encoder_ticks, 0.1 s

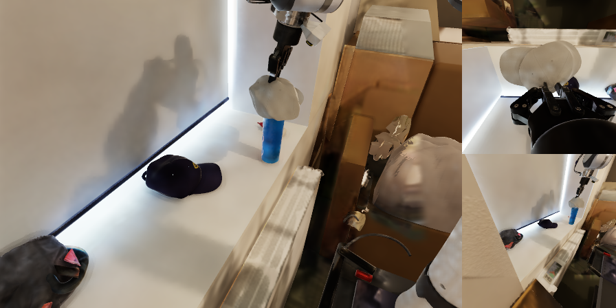R joints -18 9 -20 -103 11 121 -43, 527 -366 347, 20 -1 -98, 0 100 -1, 26. Camera 235 472 670, 38 -73 -57, -88 -47 0
1838,2151,1822,873,2168,3421,1556,26

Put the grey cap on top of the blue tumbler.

1807,2210,1817,963,2202,3375,1509,0
